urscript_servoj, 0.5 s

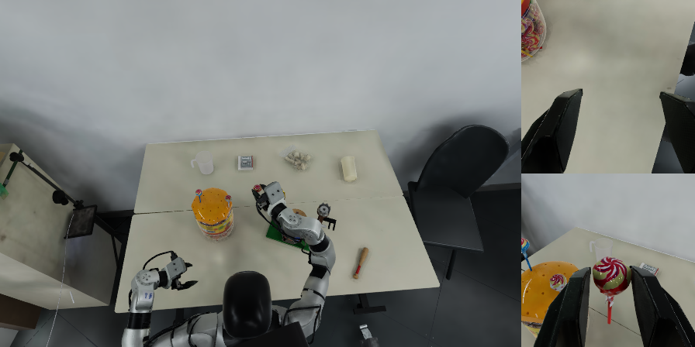R joints -90 -45 8 0 97 67 -35, 386 -31 354, 82 54 -17, 55 -84 -3, 26. L joints 24 74 48 -24 -42 28 -78, 188 207 135, 28 -72 -64, -93 -38 1, 56. Camera -106 -13 1159, 57 -3 -82, -5 -100 0
servoj([-1.5732, -0.7899, 0.1344, 0.0087, 1.6982, 1.1701, -0.6037]) # right
rq_move(174) # right
servoj([0.4206, 1.2944, 0.8416, -0.4108, -0.7373, 0.4918, -1.3587]) # left
rq_move(80) # left

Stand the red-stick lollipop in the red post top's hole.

servoj([-1.4871, -0.8754, 0.1028, 0.0766, 1.4473, 1.1686, -0.3736]) # right
rq_move(255) # right
